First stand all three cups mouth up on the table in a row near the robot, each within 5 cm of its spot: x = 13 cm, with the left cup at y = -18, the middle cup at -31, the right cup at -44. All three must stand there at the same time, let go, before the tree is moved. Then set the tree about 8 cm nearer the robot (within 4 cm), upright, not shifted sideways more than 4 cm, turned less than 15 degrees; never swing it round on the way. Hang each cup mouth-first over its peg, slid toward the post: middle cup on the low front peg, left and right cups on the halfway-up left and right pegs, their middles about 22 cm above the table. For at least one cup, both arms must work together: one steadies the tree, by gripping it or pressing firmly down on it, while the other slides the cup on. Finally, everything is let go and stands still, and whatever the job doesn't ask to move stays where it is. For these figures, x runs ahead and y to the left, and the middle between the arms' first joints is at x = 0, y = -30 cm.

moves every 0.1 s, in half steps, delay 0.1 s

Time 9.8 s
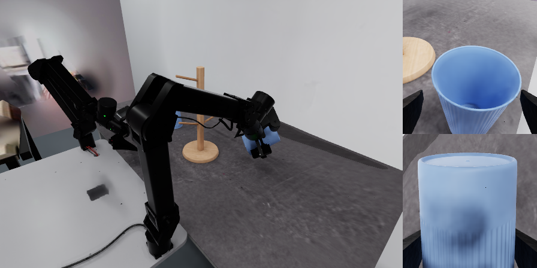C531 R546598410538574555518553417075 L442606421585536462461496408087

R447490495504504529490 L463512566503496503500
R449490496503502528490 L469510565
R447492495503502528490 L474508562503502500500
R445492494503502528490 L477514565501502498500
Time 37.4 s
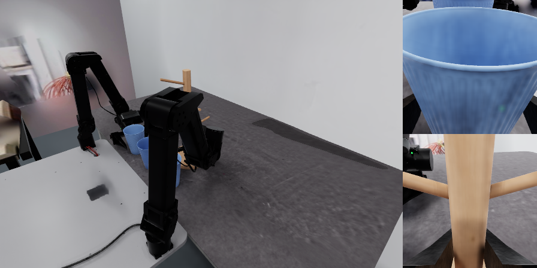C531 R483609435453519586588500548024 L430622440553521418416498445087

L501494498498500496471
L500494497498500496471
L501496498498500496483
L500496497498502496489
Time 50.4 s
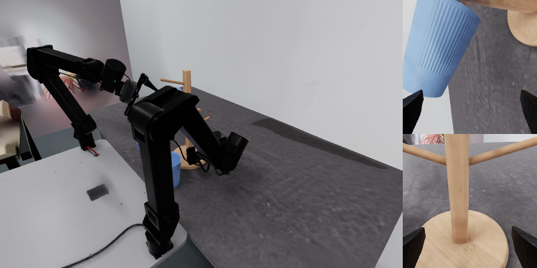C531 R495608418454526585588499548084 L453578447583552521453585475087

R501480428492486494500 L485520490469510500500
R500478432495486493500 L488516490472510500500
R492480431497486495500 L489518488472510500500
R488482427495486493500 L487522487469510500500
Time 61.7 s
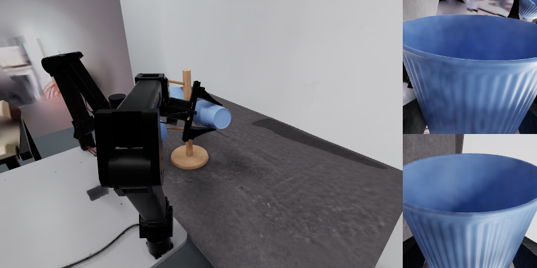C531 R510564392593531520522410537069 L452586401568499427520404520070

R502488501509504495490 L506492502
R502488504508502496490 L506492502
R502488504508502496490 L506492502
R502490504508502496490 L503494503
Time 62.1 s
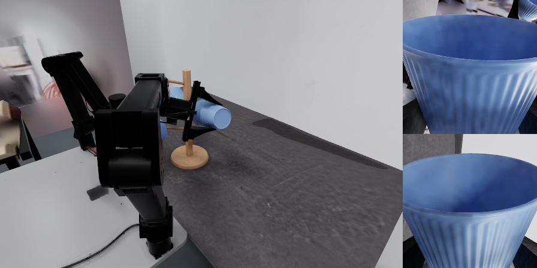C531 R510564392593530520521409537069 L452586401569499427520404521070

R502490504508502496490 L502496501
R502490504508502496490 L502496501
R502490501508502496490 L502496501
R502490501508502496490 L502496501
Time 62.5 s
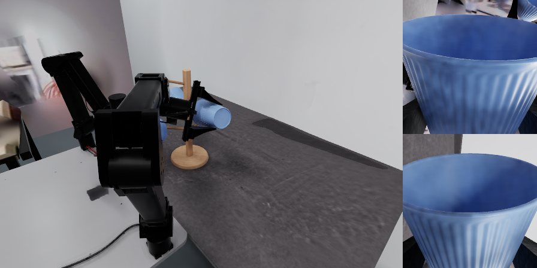C531 R510564392593530520521409536069 L453586401569498428520404521070

R502490501508502496490 L502496501
R502492504507502498490 L502496501
R502492504507502498490
R502492504507502498490
R502492504507502498490
R500492503507502498490
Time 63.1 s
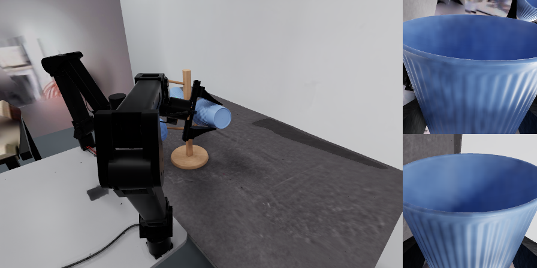C531 R510564392593530520521409536069 L453585401569498428520404521070

R500492503505502497490
R502494501505502497490
R502494501
R500496500
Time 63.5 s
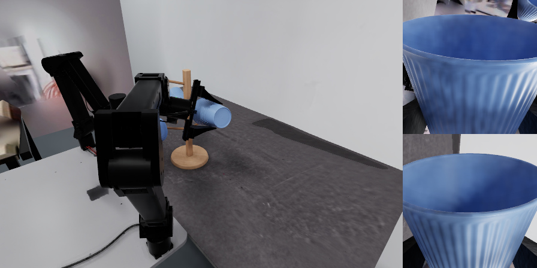C531 R510563392594529520521408534069 L453585401569498428519404521070

R500496500
R500496500
hold
hold
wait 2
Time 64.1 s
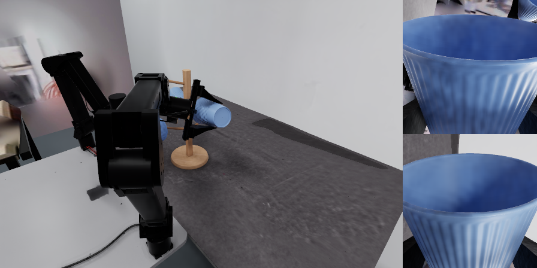C531 R510563392594528520521408534069 L453585401569498428519404521070

hold
hold
hold
L519506511
L538514524500498500490
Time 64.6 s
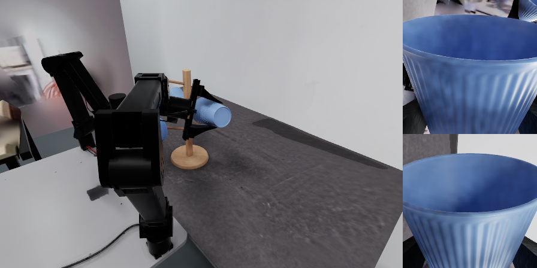C531 R510563392594528520520408533069 L453585401569498428519404521070

L544522529
L541524529
L538524529
L538526529
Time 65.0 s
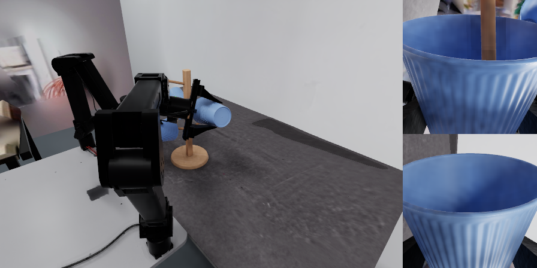C531 R510563392594528520520408533069 L462589408571498430519404522070

L530522523
L523518519
L515514513
L512514510
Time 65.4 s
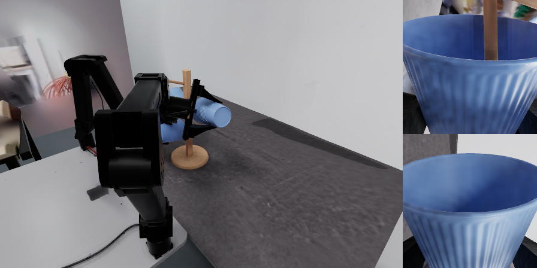C531 R510563392594528520520408533069 L469592413571497429519404522070

L505510504
L498508499
L497508497500500503519
L497510497500500503519
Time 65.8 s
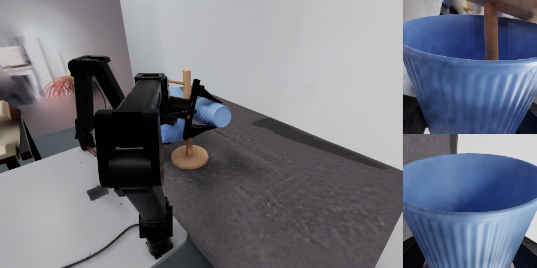C531 R510563392594528520520408533069 L470593415570497429518404522070

R488512521497500500490 L497510497500500503513
R477526543496498499490 L497510497
R471532554 L481510507
R471526554 L462510518
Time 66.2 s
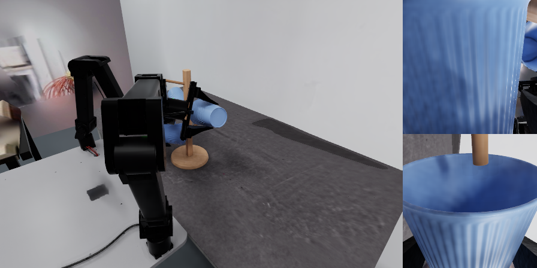C531 R507567398594528520520409536069 L470593415571497429518404522087

R472524549 L443506525
R476524545 L430502525
R483514530 L443502518
R486508523 L450506529
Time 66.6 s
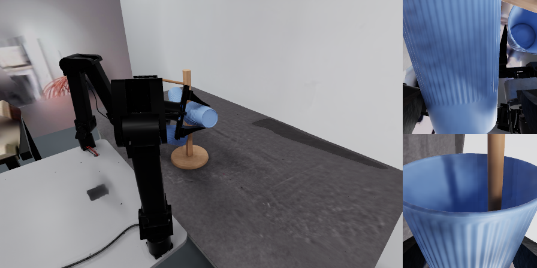C531 R502572407594528520520409536069 L461593420571497430518404522088

R489506519 L447510545
R492506516 L456510537
R494504510 L456508534500506503500
R494502510 L448510543
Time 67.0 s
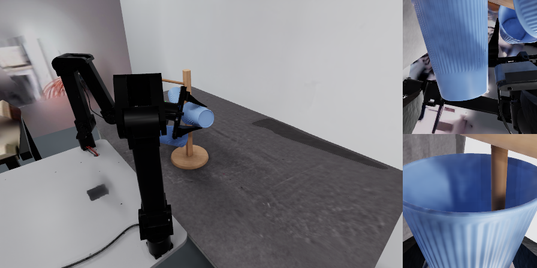C531 R499574412594528520520408535069 L453593427572497430517404522088

R495502509 L456510534
R497498503 L474508509499506504500
R500496500 L488506498
R501496498498500499519 L493508496
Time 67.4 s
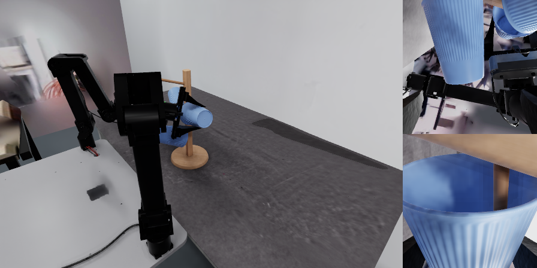C531 R498575413594528520520408534069 L447593434571497429517404522088

R501500498498500499519 L494510498
R501500498497500500513 L494510498
L495508496
R485494490499494502500 L494508495
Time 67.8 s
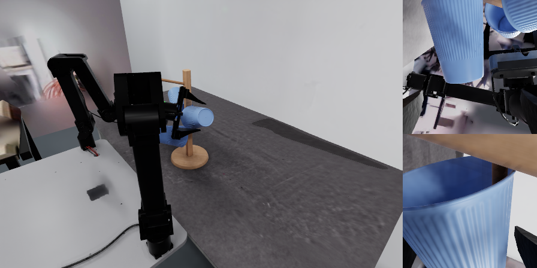C531 R498575413594528520520408534087 L447592434571497429517404522088

R469486482499490504500 L494510495
R458484473499488504500 L495510496
R462486468498492506500 L495510496
R469486472498494506500 L495508496
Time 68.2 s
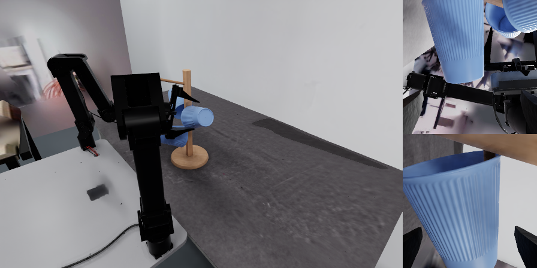C531 R492572410592528527518408534087 L446593434571497429518404522088

R475488474498496506500 L495508496
R484494482 L495508496
R492504494 L495508496
R497512503 L495508496
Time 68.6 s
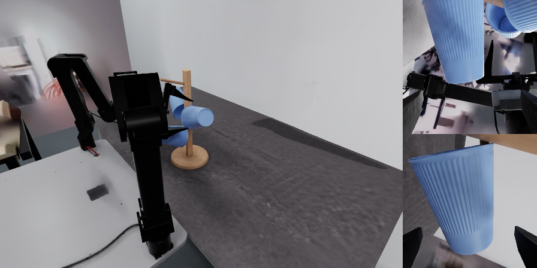C531 R488570407591529530519408534087 L446593434571497429518404522088

R499516507 L495508496
R501514508 L495508496
R501514508 L495508496
R499516507 L497506497
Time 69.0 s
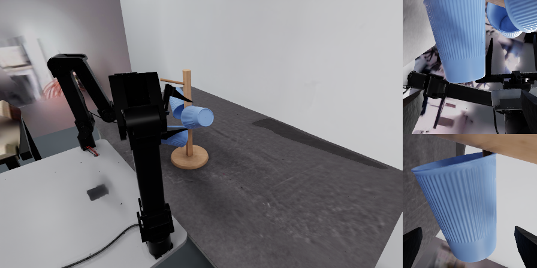C531 R488572409591530530519408533087 L446593434570497429518404522088

R502514504
R503510500
R503506497
R501504496
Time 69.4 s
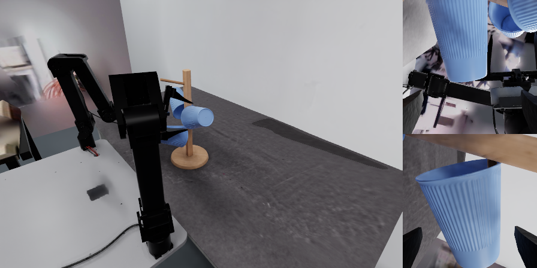C531 R488573411591530530519408533087 L446593433570497429519404522088

R501504496
R501504496
R501504496
R501504496
R500502497
R500502497
hold
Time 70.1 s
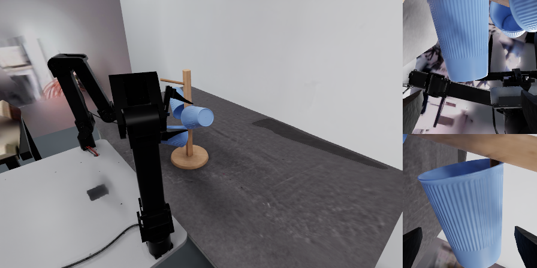C531 R488574410591530530520408534087 L446594433570498429519404522088

hold
hold
R515490473
R527480449
R529478446
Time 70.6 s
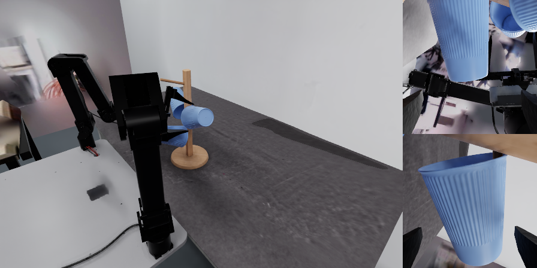C531 R488573409591531529520409535087 L446594433570498429519404522088

R529480446
R532480446
R529480449
R517488470
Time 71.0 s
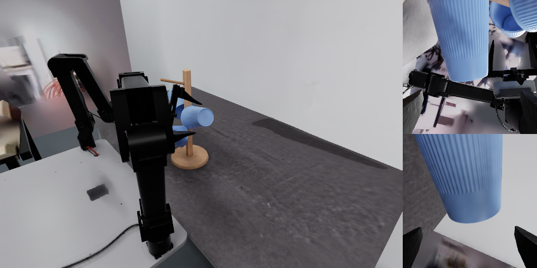C531 R495568396590531529521408534087 L446594433570498429519404522088

R514490477
R515490476
R513490475
R512492479
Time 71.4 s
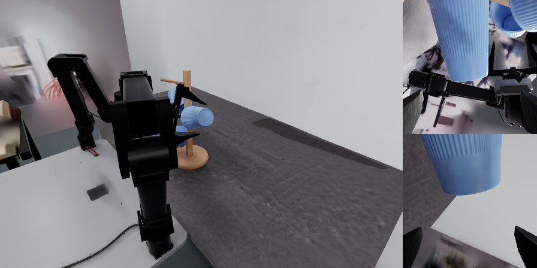C531 R498566391590531529520409535087 L446594433570498429519404522088

R510494482
R509494486
R507494488
R507494488
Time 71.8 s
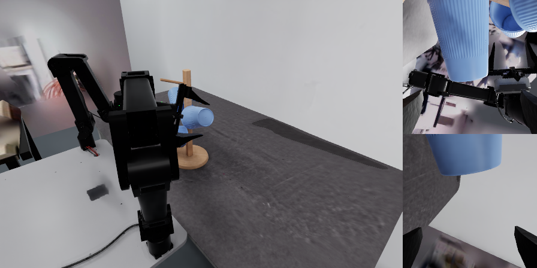C531 R500565388591531529520409536087 L446594433570498429519404522088

R506496487
R505498491
R502500494
hold
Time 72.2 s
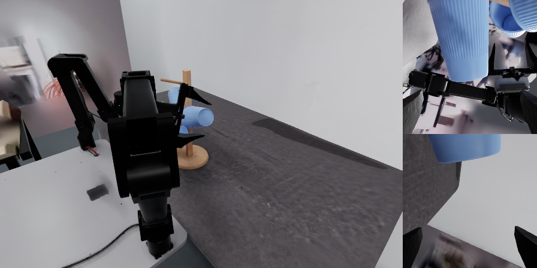C531 R501564386591531529520409536087 L446594433570498429519404522088

hold
hold
hold
hold
hold
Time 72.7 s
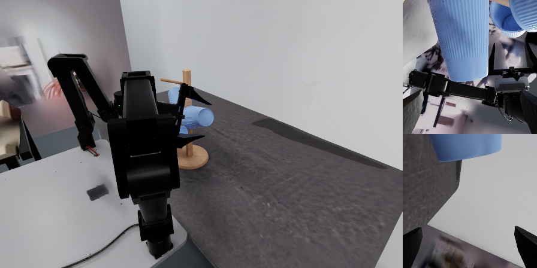C531 R501564386591531529520409536087 L446594433570498429519404522088

hold
hold
hold
hold
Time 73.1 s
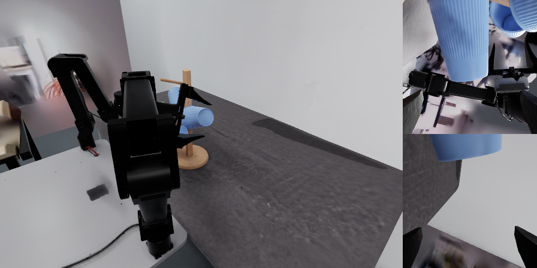C531 R501564385591531529520409536087 L446594433570498429519404522088

hold
hold
hold
hold
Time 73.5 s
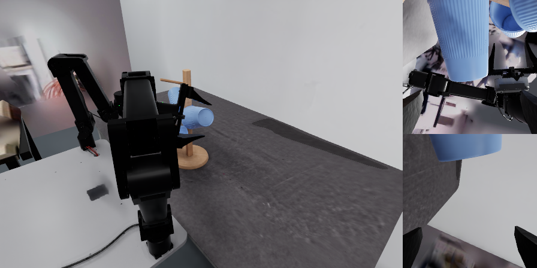C531 R501564385591531529520409536087 L446594433570498429519404522088

done
